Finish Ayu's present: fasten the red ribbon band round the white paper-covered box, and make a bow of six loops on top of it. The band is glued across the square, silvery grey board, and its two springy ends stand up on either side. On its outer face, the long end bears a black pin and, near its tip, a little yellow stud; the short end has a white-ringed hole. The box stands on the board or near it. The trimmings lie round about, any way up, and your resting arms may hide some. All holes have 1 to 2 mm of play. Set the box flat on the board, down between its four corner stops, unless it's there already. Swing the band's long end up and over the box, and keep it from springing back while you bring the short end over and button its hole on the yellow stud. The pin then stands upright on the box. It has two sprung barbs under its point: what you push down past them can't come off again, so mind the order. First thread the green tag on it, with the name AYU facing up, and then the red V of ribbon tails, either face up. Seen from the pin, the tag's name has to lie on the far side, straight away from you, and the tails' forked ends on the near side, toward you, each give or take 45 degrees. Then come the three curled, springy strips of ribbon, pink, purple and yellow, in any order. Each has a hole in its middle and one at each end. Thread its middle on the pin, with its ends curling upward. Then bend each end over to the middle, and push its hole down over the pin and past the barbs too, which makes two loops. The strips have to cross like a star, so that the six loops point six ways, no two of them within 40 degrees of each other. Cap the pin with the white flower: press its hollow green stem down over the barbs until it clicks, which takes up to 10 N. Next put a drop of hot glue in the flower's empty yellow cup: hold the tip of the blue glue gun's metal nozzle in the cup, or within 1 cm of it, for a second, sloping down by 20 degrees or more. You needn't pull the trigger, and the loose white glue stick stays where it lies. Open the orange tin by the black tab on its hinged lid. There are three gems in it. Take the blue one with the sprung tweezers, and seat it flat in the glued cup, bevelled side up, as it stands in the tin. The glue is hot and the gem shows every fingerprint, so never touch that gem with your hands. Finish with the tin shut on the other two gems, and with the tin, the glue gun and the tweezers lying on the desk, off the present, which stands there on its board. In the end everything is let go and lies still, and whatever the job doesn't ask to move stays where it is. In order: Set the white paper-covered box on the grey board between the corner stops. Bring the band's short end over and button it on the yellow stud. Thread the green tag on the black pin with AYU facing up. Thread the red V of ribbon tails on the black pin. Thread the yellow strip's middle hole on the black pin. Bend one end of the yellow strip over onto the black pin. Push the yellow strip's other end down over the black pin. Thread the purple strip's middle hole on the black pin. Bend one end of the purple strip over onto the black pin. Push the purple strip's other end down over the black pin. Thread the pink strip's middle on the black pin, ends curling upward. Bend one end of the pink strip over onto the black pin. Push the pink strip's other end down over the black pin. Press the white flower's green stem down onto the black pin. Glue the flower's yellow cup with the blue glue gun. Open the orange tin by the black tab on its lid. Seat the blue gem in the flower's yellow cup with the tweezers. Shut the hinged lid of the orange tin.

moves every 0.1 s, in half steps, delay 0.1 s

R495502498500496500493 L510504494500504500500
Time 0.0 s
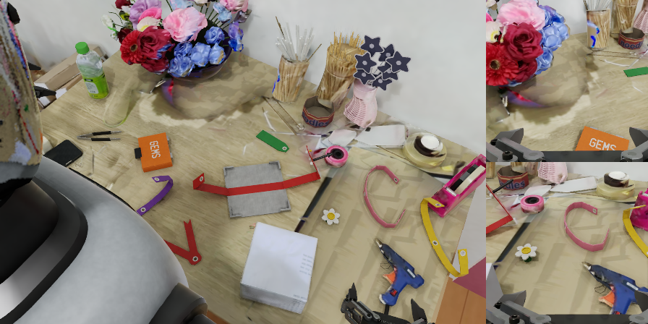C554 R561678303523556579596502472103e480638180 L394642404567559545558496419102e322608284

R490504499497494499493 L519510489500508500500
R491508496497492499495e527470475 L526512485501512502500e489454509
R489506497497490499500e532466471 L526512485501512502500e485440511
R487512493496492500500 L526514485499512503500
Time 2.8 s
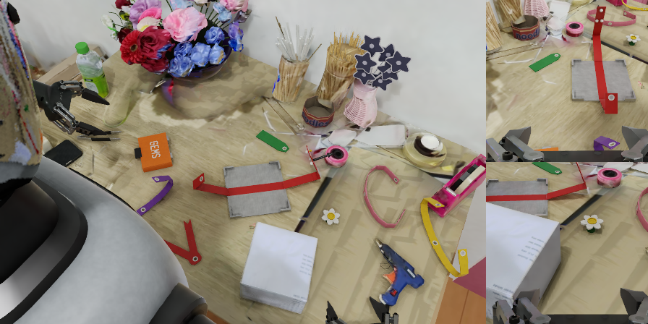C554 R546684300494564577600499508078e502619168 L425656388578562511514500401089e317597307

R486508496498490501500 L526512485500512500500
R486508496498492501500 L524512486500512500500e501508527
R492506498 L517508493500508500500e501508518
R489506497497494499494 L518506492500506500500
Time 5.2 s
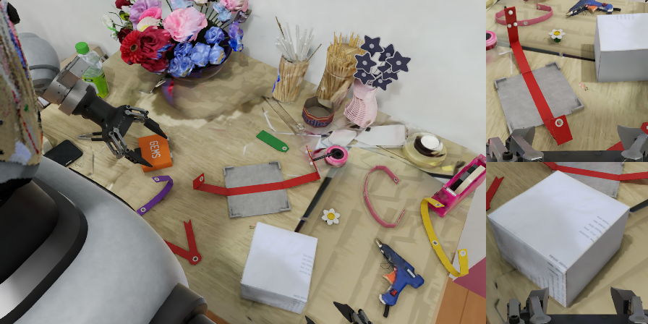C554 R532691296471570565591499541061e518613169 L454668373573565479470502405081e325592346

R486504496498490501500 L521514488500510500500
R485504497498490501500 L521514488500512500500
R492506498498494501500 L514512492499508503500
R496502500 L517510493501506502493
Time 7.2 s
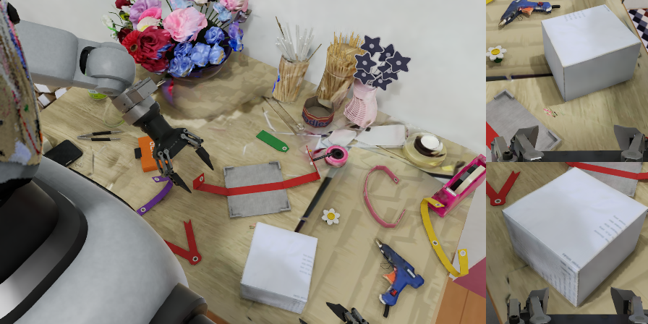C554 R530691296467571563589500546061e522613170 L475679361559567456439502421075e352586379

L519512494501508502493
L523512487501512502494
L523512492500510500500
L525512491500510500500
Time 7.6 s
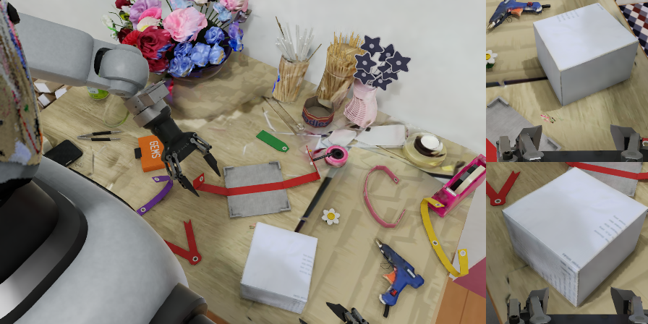C554 R530691296467571563589500546061e522613170 L480681359555568452433502426068e361585384

L523512492501510502500e549488525
L525510491501510502500e551486524
L516510496501506502500
L516510496501508502500
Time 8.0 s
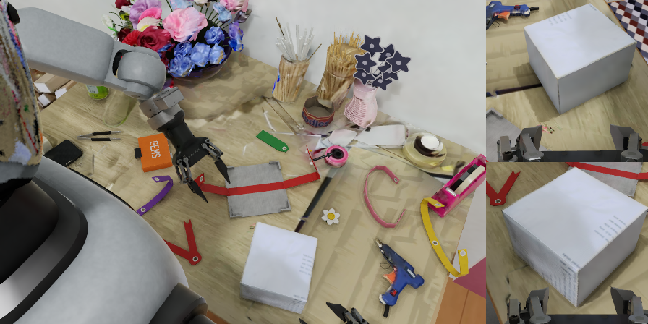C554 R530691296467571563589500546061e522613170 L484683356551569449428502430067e369584389

L520512491500510500500
L525512488500510500500
L523512492501510502500
L525510491501510502500
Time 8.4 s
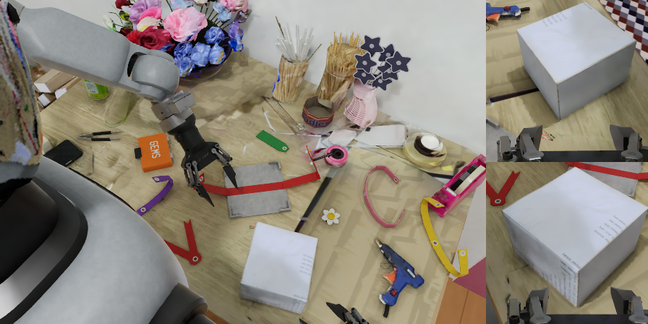C554 R530691296467571563589500546061e522613170 L489685354547569445423501436067e378584392

L526510492500510500500e552490514
L522510490500510500500e553488512
L517510497501506502500
L517508497501506502493
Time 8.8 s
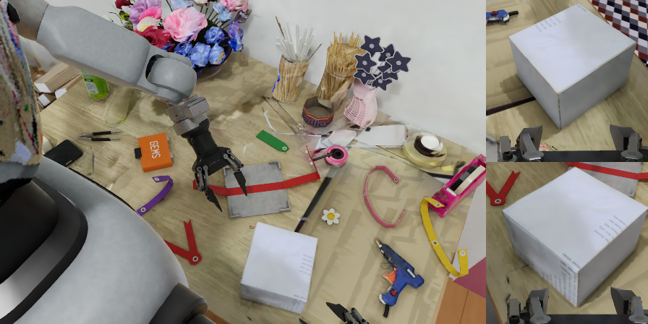C554 R530691296467571563589500546061e522613170 L493687352543569442419501441067e386583394

L516508496501506502493
L517508493500506500495
L513506495500506500500
L511506496500506500500e534490504
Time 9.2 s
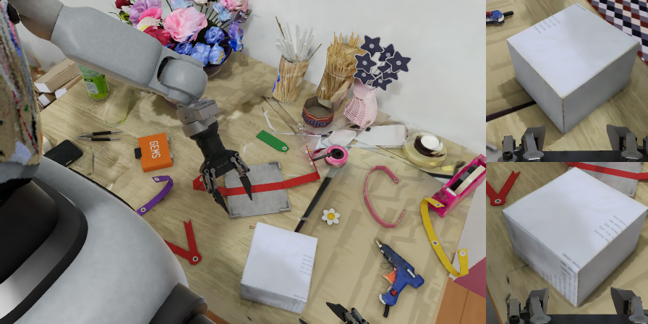C554 R530691296467571563589500546061e522613170 L496689350540570441417501445061e392583395

L514504497e533486502
L512506500501504502500
L509506500
L509504500500504500500
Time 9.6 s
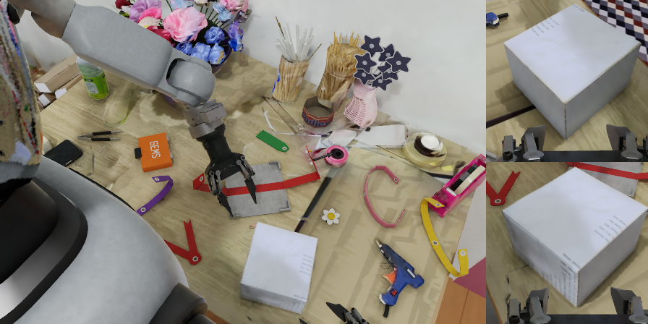C554 R530691296467571563589500546061e522613170 L498690349537570439415500448061e398582396

L508504498
L510504497500504500500
L508504498e523490501
L510502497502504499500e522488499
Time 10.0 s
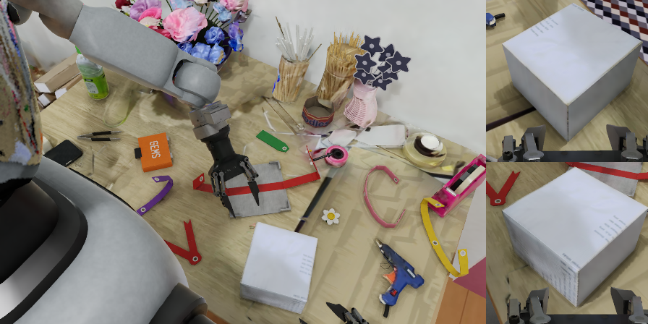C554 R530691296467571563589500546061e522613170 L500690348536570438413500450061e401582396

L507504501
L506504499501502502500
L507504501500504500500
L508504498
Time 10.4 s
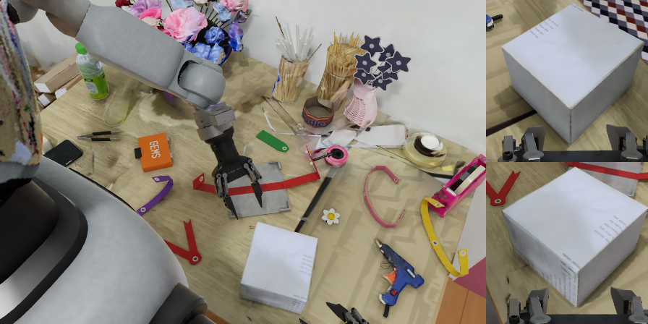C554 R530691296467571563589500546061e522613170 L501691348534570438412500452061e404581396

L508504498500502500500
L508502498e522490499
L504500500e517490497
L500502504
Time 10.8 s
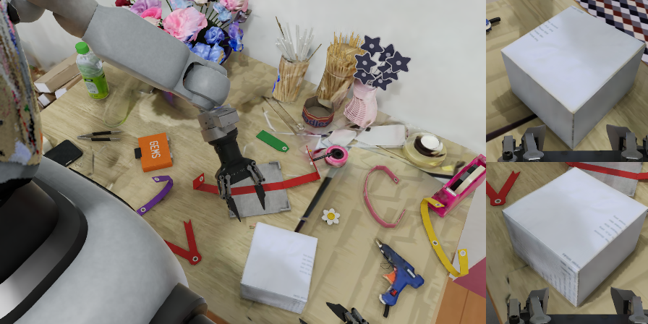C554 R530691296467571563589500546061e522613170 L502691347533570437412500453061e407581396

hold
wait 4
R496510505 L503508494
R493520511 L507518487
R490524515 L505526481
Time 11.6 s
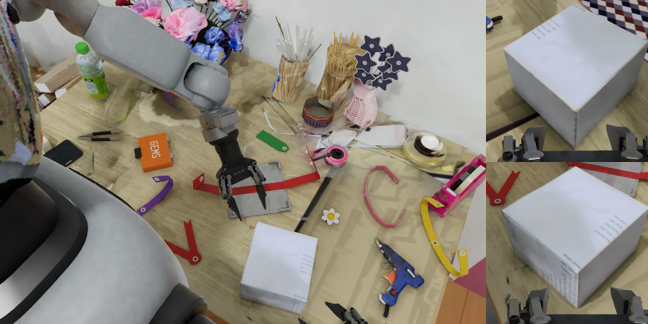C554 R529693297467571563589500546061e522613170 L503692347534570438412501453061e408581396

R493520511 L506522485
R493520511 L506520485e526502497
R493522513 L506522485e529500498
R492520514 L504520486
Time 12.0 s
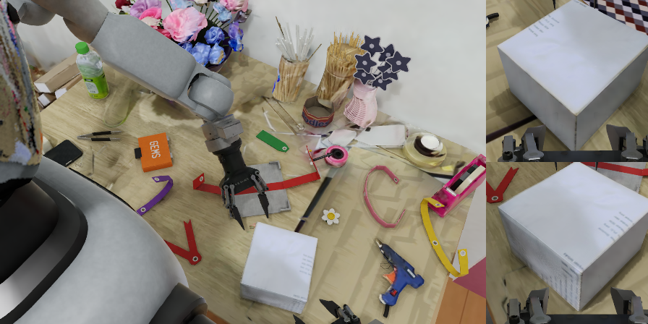C554 R527698300467571563589501546061e525615172 L505697343534570437412500453061e412583395

R493518511 L505518488
R495512507 L503514489
R497512506 L503512489
R498512508 L504514491e523496496
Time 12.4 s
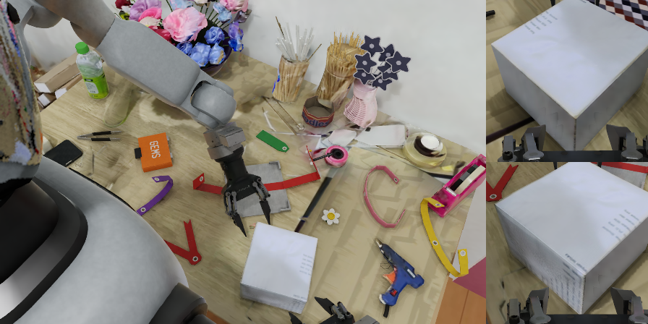C554 R526700301467570563589501547061e527617173 L506700341534570437412500453061e415584395

R496512509 L503514489e528494496
R496512509 L502512492
R495510507 L503510494
R497510506 L502510492
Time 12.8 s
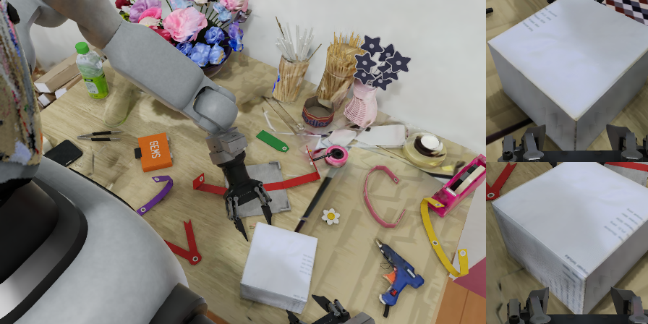C554 R525702303467571563589501547061e529618174 L506702340534570438412500453061e419583395

R498508505 L502510492
R500506504 L502506495e520492495
R498504505 L502504495e522488494
R497504506 L503502494
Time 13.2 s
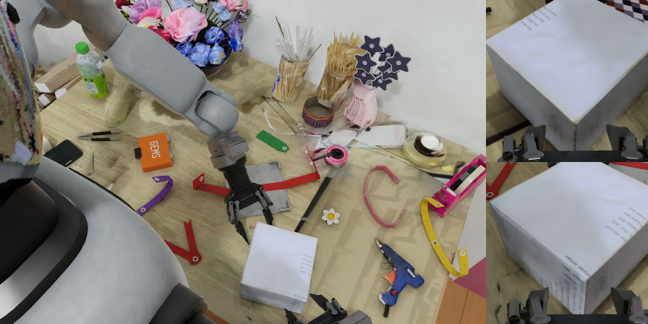C554 R524704304467571563589501547061e530620175 L507704338534570437412500453061e421583394

R498502508 L504502491
R498502508 L504502491
R498500508 L501502490
R497500506 L502500487e516492496
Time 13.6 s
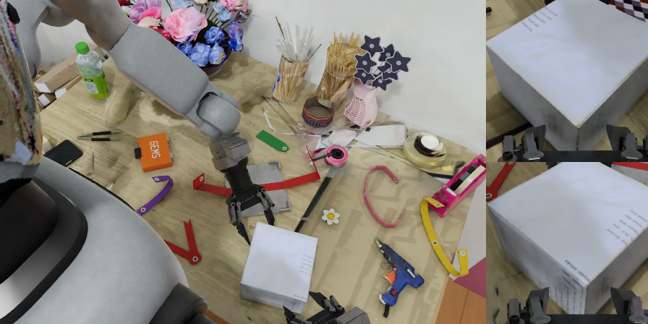C554 R524704305467571562589501546061e530621176 L508704338534571438412501453061e423582394

R496500509 L504500486e518490495
R494500510 L503500489
R494498510 L502500487
R492496509 L504498486
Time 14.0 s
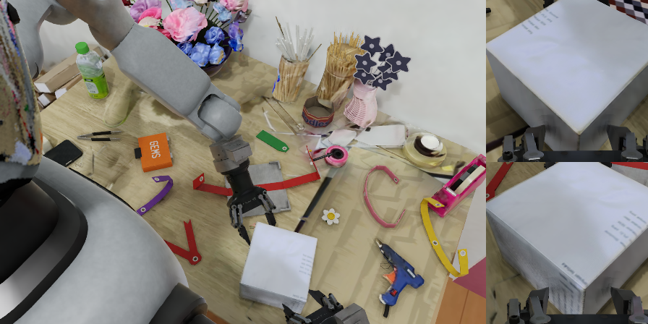C554 R524705307467571562589501546061e531622177 L509704336534571438412500453061e425581393

R493496508 L502498487
R494494506 L502496487
R494494506 L500496488
R496494505 L500496488
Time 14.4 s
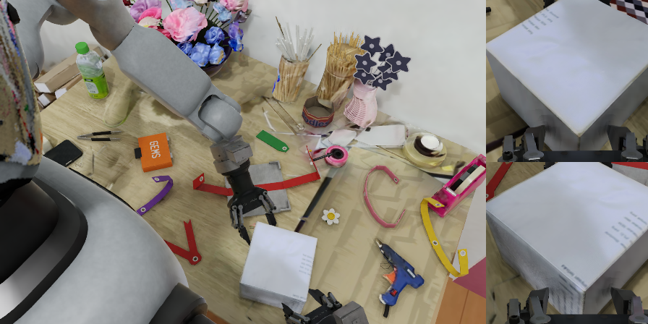C554 R523705307467571562589501546061e532623178 L509705336534571438412500453061e425580393

R496494505 L500496488
R495494503 L501496490
R495494503 L501496490
R496494505 L501496490
R496494505 L502496492
R496494505 L502496492
R494470522 L499472507
R494446538502496499500 L498450524
R495456544503492498500 L498460529500496500500
R498480538503492498500 L498484522499494498500
R495494532503492501500 L493496516497494499500
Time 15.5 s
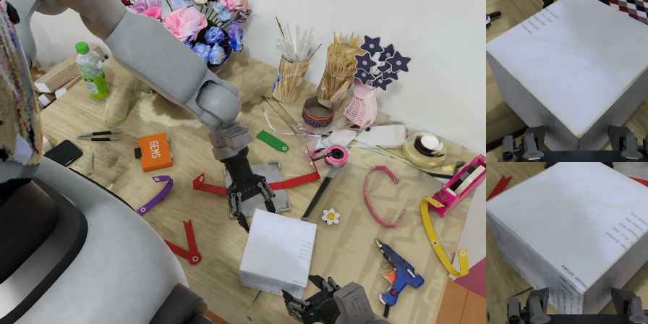C554 R523699313466572561588500548061e536624181 L508699341534571439413500451061e422577393

R495494532501492502500 L493496516497494499500
R498494533501492502500 L495494516499494498500
R498494529503494501500 L498492513499494498500
R497496527503494501500e531504526 L497494511497494499500
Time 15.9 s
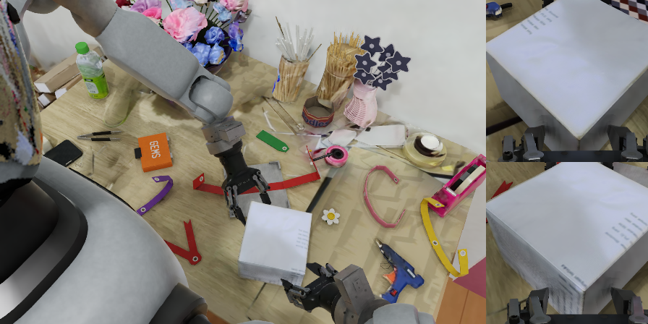C554 R523699319463571559585500553061e543627187 L506699346537571441415500447061e418577394

R495496528501492502500e536504530 L496496514497494499500
R497494531500492500500 L498494517499494498500
R498494533502492499500 L498494517499494498500
R498496533503492501500 L498494517499494498500
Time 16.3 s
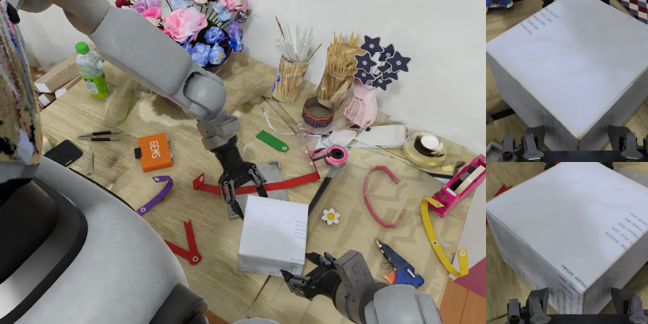C554 R523698324460572557582500557061e549629192 L505699351540571443418500443061e415576394

R496496530501494502500 L497496515497494499500
R497496531501494502500 L498494517497494499500
R496496534503494501500 L498494517499494498500
R496496534503494501500e520516535 L499496519499494498500
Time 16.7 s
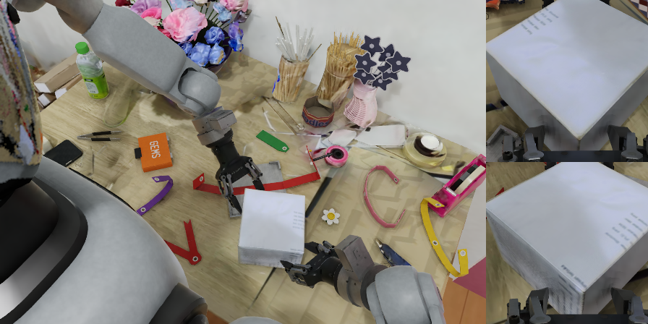C554 R523698330457572555579500561061e553634200 L504698356543571445421500438061e411576395

R496496534501492502500e521514537 L496496518499494498500
R496496534501492502500 L498494517499494498500
R497496531503494501500 L498494517499494498500
R494496531501494502500 L498496517497494499500e480508502
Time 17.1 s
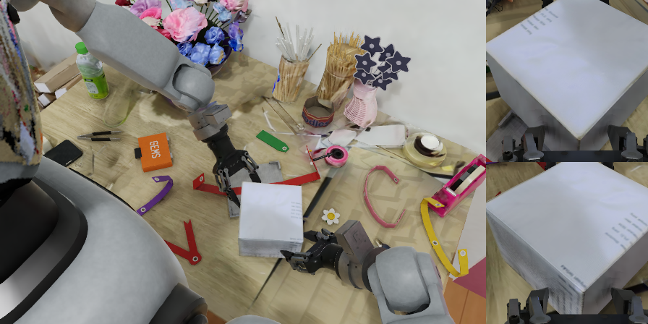C554 R523698335455572553576500565061e555637206 L502698360545572447424500435061e408576395

R495496532501494502500 L498496517497494499500
R496496534503494501500 L499496519499494498500
R495496535503494501500 L497496520499494498500
R495496535501492502500 L497496520499492498500
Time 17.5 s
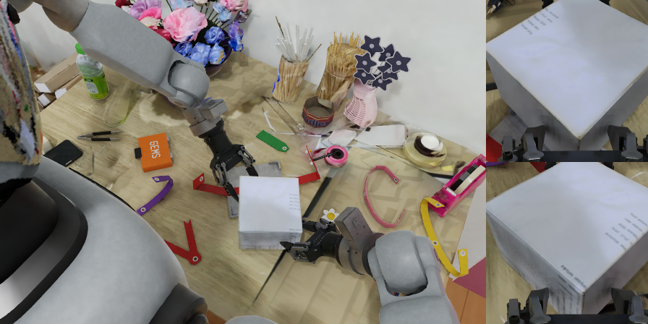C554 R523698341452572551573500569061e557641214 L501698365548571449427500431061e405577395

R494496533501492502500e513510539 L496496518499494498500
R493496532e511508535 L496496518499496498500
R491496533502496503500 L497494520499496498500
R489498534 L497496523
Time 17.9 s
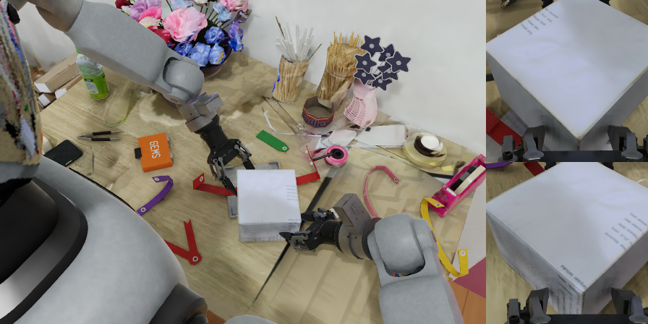C554 R522698346450572549570500571061e559643220 L500698369550571451430500429061e402577395

R490498535501496502500 L497496523500498500500
R489496534 L497496523500496500500
R491494528503496501500 L496494518
R489496529 L495496516499498498500
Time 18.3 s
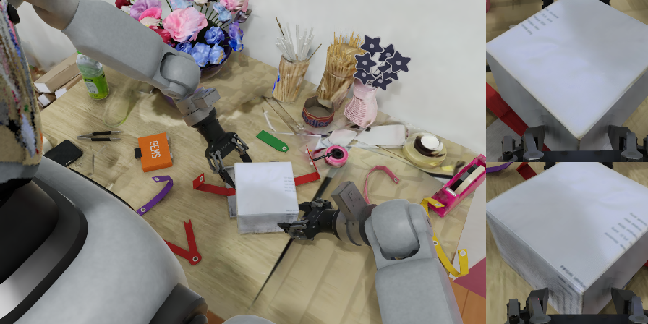C554 R521698353449572548568500573061e559646227 L498698375551572453432500427062e400577395

R488498532501496502500 L495496519499498498500
R488498532 L495496519497496499500
R489496529501496502500 L496496518
R490496527e507502528 L497498515
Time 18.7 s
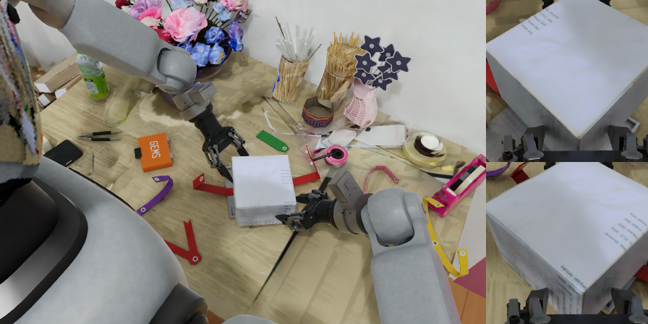C554 R521698357448572547567500574061e560647232 L497698379552571453434500425062e399577395

R490496524e508500526 L498498513499498498500
R489496522501496502500 L497498511e487508501
R490496515 L498498505
R493498516 L501498506
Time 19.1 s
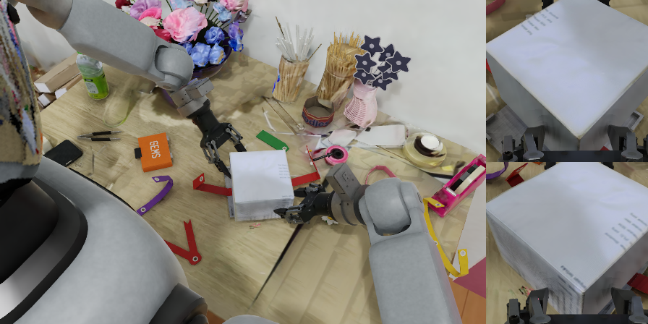C554 R520698361447572546565500576061e561648237 L496698382553571454435500424062e397578395

R493500516 L501500506
R491502517 L499500507499498498500
R492500514 L501500506
R492500514 L500500504
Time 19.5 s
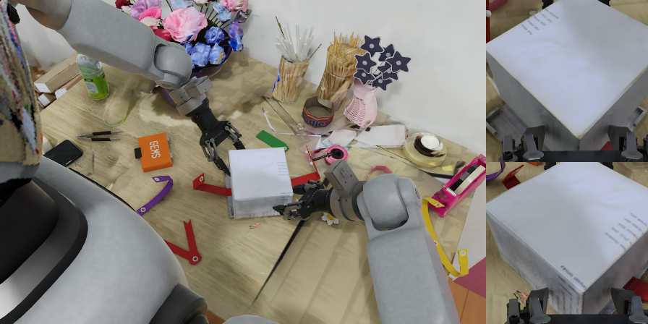C554 R519699363447571546565500576061e561648239 L495699384554571454435500424062e397579395

R492500514 L500500504
R492500514 L500500504
R492500514501498502500 L502500503
R493500513 L502500503
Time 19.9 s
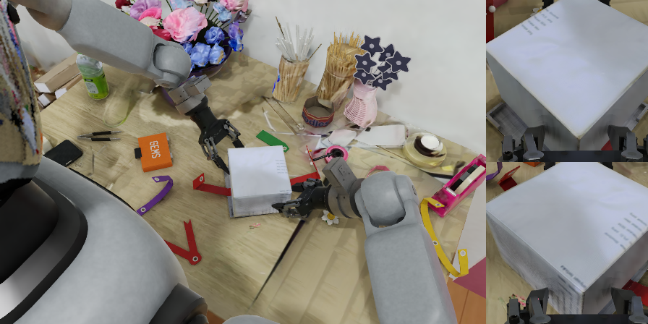C554 R519700365447571545565500576061e560649241 L495699386554571455436500424062e397580395

R493500513 L502498503
R493500511e505496513 L502498503500500500500
R493500513e507494512 L502500503
R493498511503498501500 L502500503
